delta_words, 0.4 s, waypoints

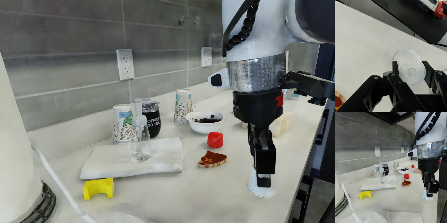R 169 231 310, 14 99 -5, -29 -1 -96, 40. Camera 314, -1 31 95, 100 4 0

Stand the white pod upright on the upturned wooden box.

R right 85 up 18 away 133 cw 15 close 39
